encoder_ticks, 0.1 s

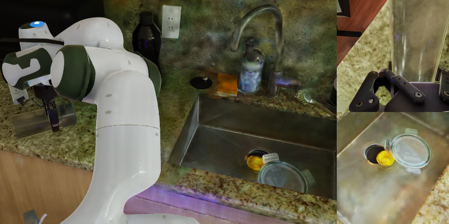R joints 72 50 32 -79 -29 119 104, 726 65 172, -3 -1 -100, 100 6 -3, 75. Camera -399 77 1032, 74 -27 -61, -34 -94 0
2865,2621,2414,1155,1722,3407,3229,75

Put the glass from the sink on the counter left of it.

2873,2639,2410,1180,1716,3420,3228,41
